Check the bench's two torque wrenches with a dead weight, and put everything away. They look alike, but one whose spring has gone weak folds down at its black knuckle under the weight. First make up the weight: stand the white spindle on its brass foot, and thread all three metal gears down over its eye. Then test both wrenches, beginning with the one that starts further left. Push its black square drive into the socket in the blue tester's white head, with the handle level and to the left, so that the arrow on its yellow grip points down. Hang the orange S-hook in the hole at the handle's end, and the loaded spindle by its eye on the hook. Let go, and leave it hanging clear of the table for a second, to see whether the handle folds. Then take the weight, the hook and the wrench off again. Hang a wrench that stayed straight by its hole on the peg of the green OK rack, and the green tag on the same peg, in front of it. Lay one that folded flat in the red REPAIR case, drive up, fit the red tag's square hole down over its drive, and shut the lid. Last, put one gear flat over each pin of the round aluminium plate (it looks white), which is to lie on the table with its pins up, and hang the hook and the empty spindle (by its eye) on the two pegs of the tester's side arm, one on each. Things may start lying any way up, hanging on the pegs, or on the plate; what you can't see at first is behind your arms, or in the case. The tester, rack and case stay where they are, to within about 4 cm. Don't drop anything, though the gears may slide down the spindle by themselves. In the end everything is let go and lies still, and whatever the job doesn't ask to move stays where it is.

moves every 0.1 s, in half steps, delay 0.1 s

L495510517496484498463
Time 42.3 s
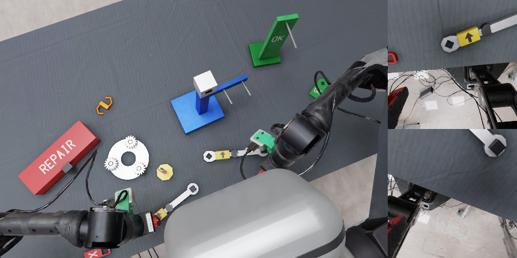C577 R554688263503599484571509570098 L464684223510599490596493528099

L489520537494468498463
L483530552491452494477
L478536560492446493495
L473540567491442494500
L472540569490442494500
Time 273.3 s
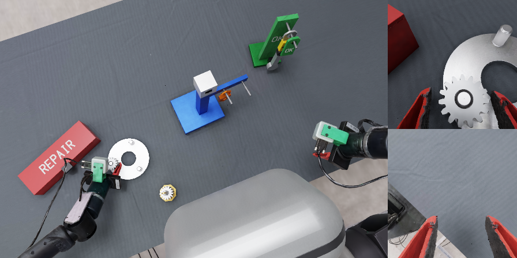C577 R581677277465593515539500592040 L432720270511564576599500486053

L488460450500498500509
L487466453499498502509
L510474454502506501505
L527480455504514500500
L561486447506524496500
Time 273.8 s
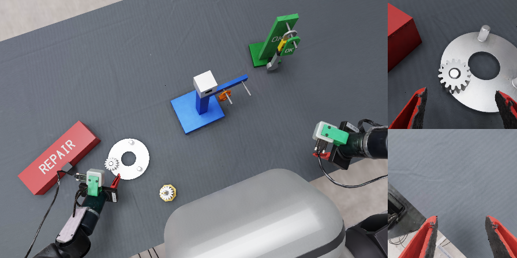C577 R581677277465593515539500592040 L435711259515563576598499482061

L584490442510532496500
L603492438511536494500
L608494441513538495500
L608494442514536493500
L603496443514536493500
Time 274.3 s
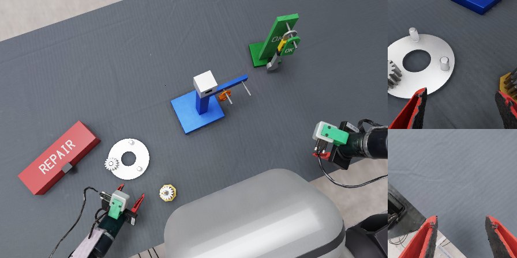C577 R581677277465593515539500592040 L458709245540553575588499453061

L589494452514530493500
L572494462511522494500
L539498479506512496500
L516498492
hold
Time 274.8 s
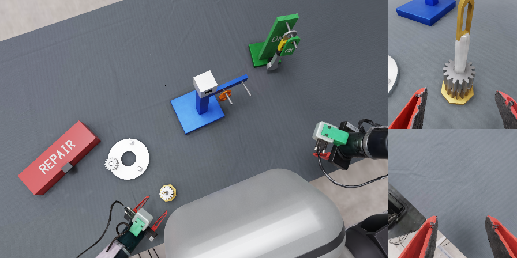C577 R581677277465593515539500592040 L473708238554545571579500439061

hold
hold
L505512513499500502500
L509524525498500504500
L521528539
L526526543
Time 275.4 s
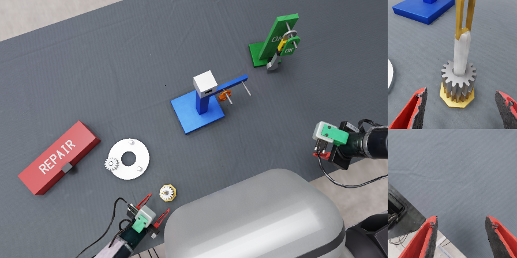C577 R581677277465593515539500592040 L475711241554547570579500439061

L528522537
L524518531
L514510519499498502460
L505504509499498502460
L501500503500500500460
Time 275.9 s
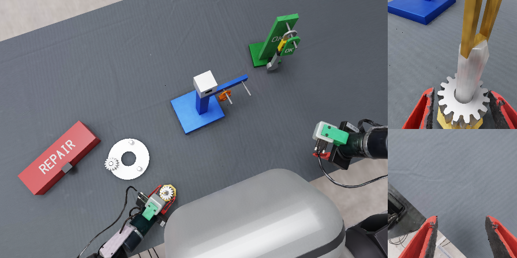C577 R581677277465593515539500592040 L479715247554547570579501439042

L500500500500500500460
L497500501500500500460
L497500501500500500460
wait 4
L500470500
L501440498
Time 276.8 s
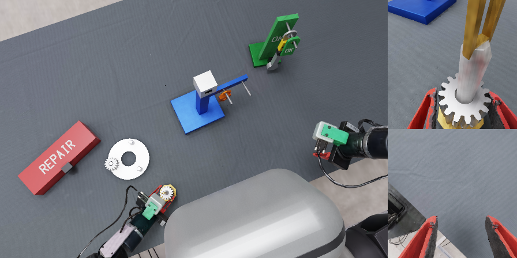C577 R581677277465593515539500592040 L479715247553547570580500439042

L501418498
L501416498
L501414498
L503414499
L503418499
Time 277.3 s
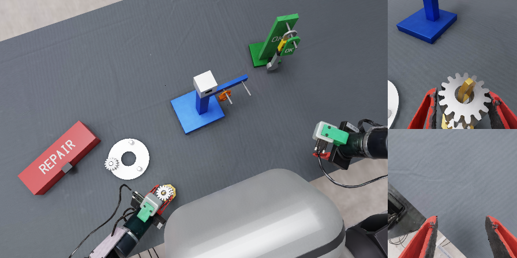C577 R581677277465593515539500592040 L478695247553548570580500440042

L503422499
L498440504
L494456509503498497490
L471484529503488497490
L454502544505482498490
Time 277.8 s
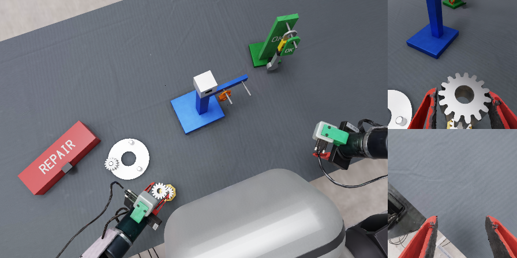C577 R581677277465593515539500592040 L477684249552547572581499442042

L444540553504480500490
L445566551501482498490
L448586543498484499490
L454586539500484500490
L466574529500488500490
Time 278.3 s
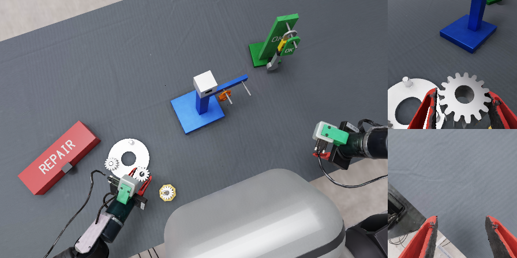C577 R581677277465593515539500592040 L460699262536546581591500459042

L478560523499492502490
L495530513
L504508506
L508498501
L504498500
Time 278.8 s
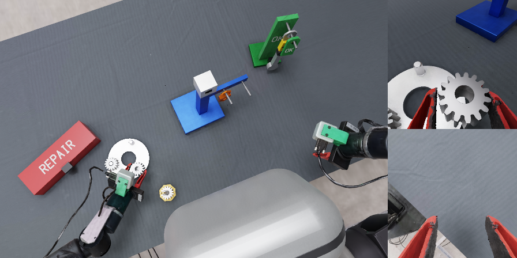C577 R581677277465593515539500592040 L457707265533547582593500463042

L504498500
L504498500
L504498500
L504498500
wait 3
L494500504
L484500507498500499490
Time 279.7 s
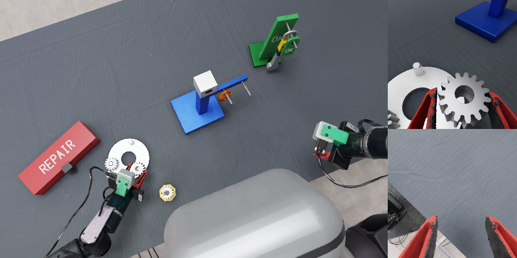C577 R581677277465593515539500592040 L457707265533547582593500462042

L482504508
L484508507497498501490
L492518503
L495522502
L498518499
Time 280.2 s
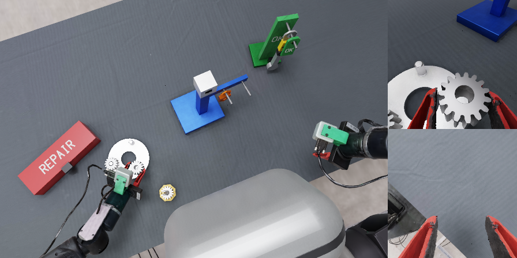C577 R581677277465593515539500592040 L455709266534547581593499462042

L498508499
hold
hold
L497502503
hold
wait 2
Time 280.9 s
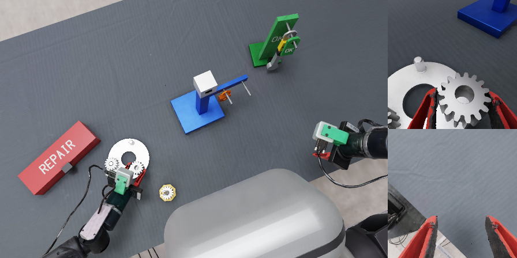C577 R581677277465593515539500592040 L455711266533548581593499462042

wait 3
L498508499
L496516500
L497522501
L501522498
L503522497
L503524497
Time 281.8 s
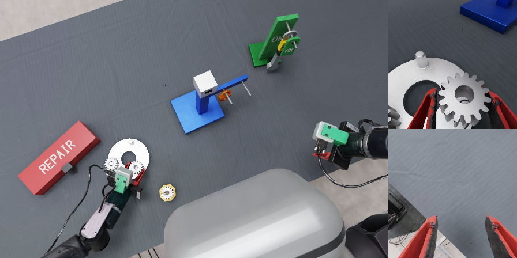C577 R581677277465593515539500592040 L455715266533547581593499462042

L501516498
L499510497
L498504499
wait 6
L499508497
L498516499
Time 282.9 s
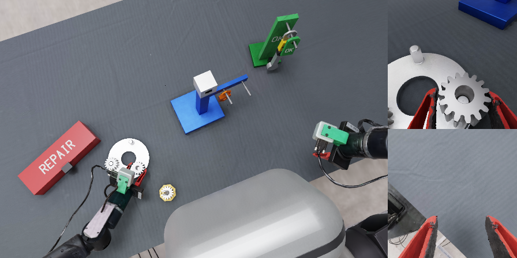C577 R581677277465593515539500592040 L455717266534547581593499462042

L498522499
L500522500
L500514500
L500506500
L500500500501502498514
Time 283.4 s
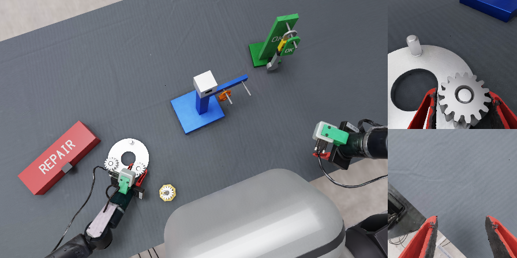C577 R581677277465593515539500592040 L455721266533548581593499462042

L500500500501502498512
L500500500500500500510
hold
hold
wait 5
R473512493498492506522 L490486477
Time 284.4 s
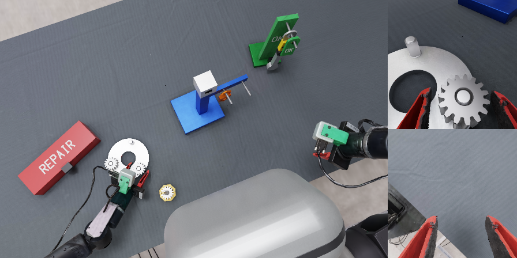C577 R581677277465593515539500592040 L455720266535547581592498462053

R443524486493484512522 L482472454
R414536472488474519512 L468466440
R402544464487472521500 L466466436497498503500
R396550458486472523500 L461454432483496506500
R392552452488470525500 L456442428470492509500
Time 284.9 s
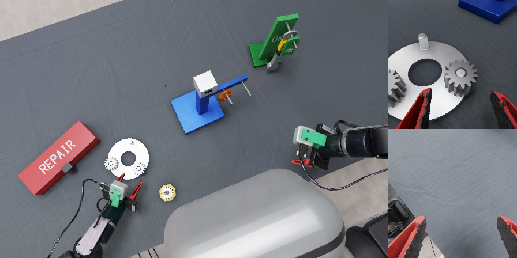C577 R562684274450586505524508597061 L451713253534551579592497462053

R393552450489472528500 L452432433467490512500
R392550447489476528500 L454434434466492514500
R394550448491480529500 L455432434468494515500
R390550447492480529500 L455430434467496517500
R393550445494482530500 L455430430469500518500
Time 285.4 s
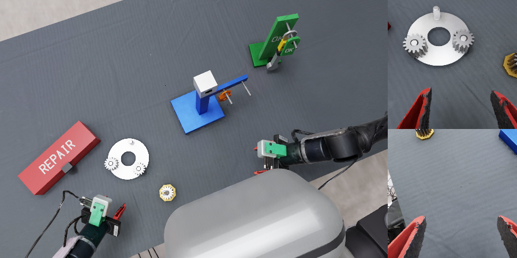C577 R540694267432573494506514599061 L442699238524574562594497467053

R392548443496484531500 L457428431471502518500
R392546443497488529500 L453428429472502517500
R392546443499490530500 L457428431475504514500
R390544442502492531500 L460438440481502510500
R392544441503492529500 L466450451486502507500
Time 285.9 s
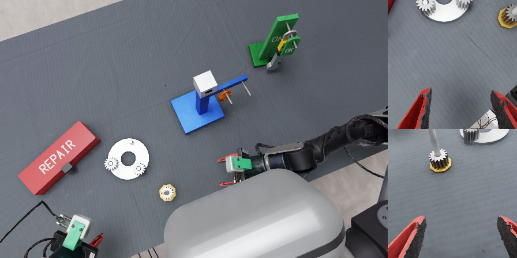C577 R514705259417554489493510599061 L432682220517591538593499462053

R395540440504494528500 L478472476494500504500
R398538443505496526500 L489490495
R413530447504496521500 L494498500
R428522455503496519500
R458510470500496511500
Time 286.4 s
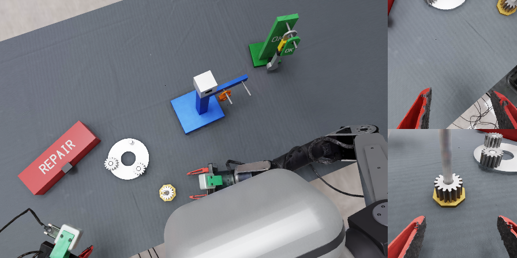C577 R491715250407536489489500599061 L429677215515593534592499462053

R483504482
R497498492
hold
hold
R485508494
R469514492502500501500
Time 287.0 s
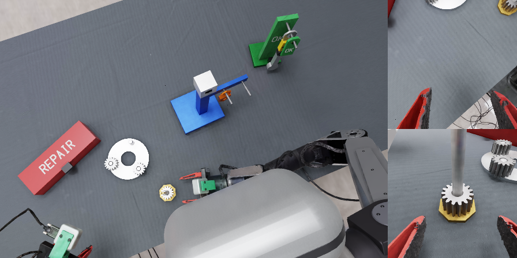C577 R488716247407534488488500599061 L429677215515593534592499462053

R453518489
R441514485
R446512489
R454508492
R472504495500500500460
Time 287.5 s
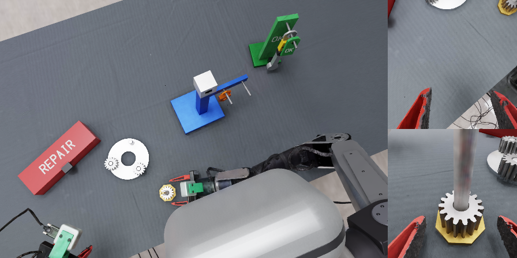C577 R479720245407534488488500599061 L429677215515593534592499462053

R488500497500500500460
R497498503502500501460
R497498501502500501460
R498500504500500500460
R498500504500500500460
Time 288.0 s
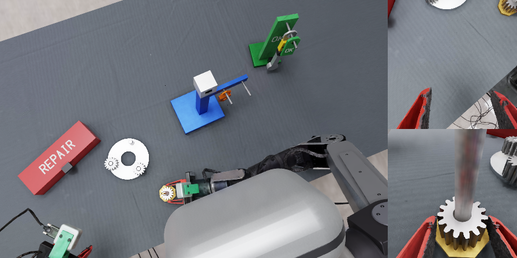C577 R476721245407534488487500599042 L429677215515593534592499462053

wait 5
R502472501
R502442501
R500418500
R498410499
R498406495
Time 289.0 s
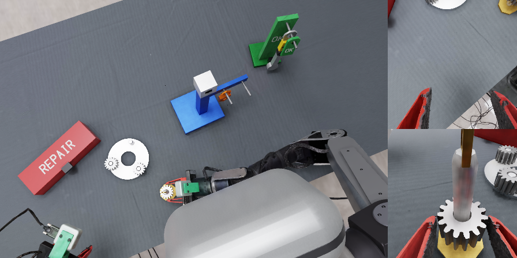C577 R477710246407536489489501599042 L429677215515593534592499462053

R496406494
R496406494
R496406494
R494408493500496504490
R495416491502496505490
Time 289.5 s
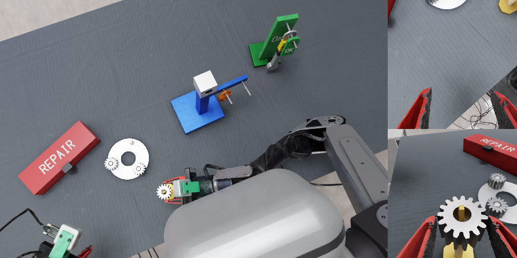C577 R477693246408537490489501599042 L429677215515593534592499462053

R490434503501498507490
R487452512500500506490
R472480543500506504490
R457498562502512505490
R448524580503516503490
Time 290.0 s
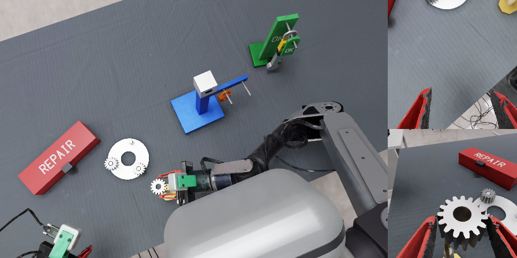C577 R472685254406535494494501600042 L429677215515593534592499462053

R444538583501514503490
R444546583501514503490
R444546585503514503490
R445546577501512503490
R446544573501512503490
